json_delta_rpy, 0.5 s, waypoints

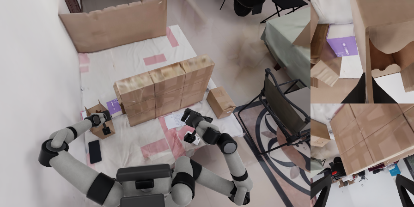R 277 -251 478, 78 -3 -63, 32 88 35, 89. L 457 277 219, 52 16 -84, -29 96 0, 2. Camera -116 -43 1228, 54 -3 -84, -9 -100 -2

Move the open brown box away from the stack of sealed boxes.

{"left": {"position": {"x": -111.9, "y": -136.1, "z": 4.3}, "rotation": {"roll": -0.3, "pitch": -0.6, "yaw": 33.1}, "grip": 0.00}}
